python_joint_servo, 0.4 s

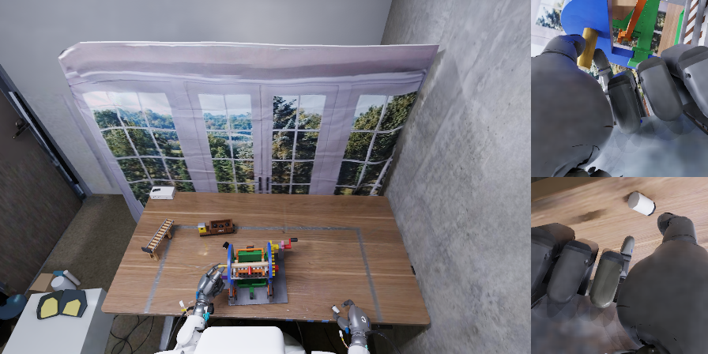R joints -116 -7 18 -133 -40 -7 -4, 302 -355 54, 40 28 -88, -60 80 -2, 36, tips -74 -139 227, -72 -184 228, -35 -148 128, -15 -150 123, 1 -156 117. L joints 95 8 1 -123 -37 0 -4, 424 142 210, 47 -77 44, 75 8 -66, 12, tips -53 160 216, -54 181 218, -27 155 120, -5 155 118, 13 161 109. Camera -129 -55 1312, 70 1 -71, 1 -100 -1
right.servo_j([-2.027, -0.126, 0.314, -2.315, -0.695, -0.119, -0.072])
right.gripper.move(0.036)
right.move_thumb(-0.074, -0.139, 0.227)
right.move_index(-0.072, -0.184, 0.228)
right.move_middle(-0.035, -0.148, 0.128)
right.move_ring(-0.015, -0.150, 0.123)
right.move_little(0.001, -0.156, 0.117)
left.servo_j([1.666, 0.141, 0.019, -2.138, -0.643, 0.005, -0.064])
left.gripper.move(0.012)
left.move_thumb(-0.053, 0.160, 0.216)
left.move_index(-0.054, 0.181, 0.218)
left.move_middle(-0.027, 0.155, 0.120)
left.move_ring(-0.005, 0.155, 0.118)
left.move_little(0.013, 0.161, 0.109)

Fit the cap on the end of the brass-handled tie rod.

right.servo_j([-2.010, -0.082, 0.294, -2.329, -0.699, -0.175, -0.079])
right.gripper.move(0.038)
right.move_index(-0.072, -0.183, 0.228)
left.gripper.move(0.000)
left.move_thumb(-0.053, 0.159, 0.217)
left.move_index(-0.053, 0.180, 0.218)
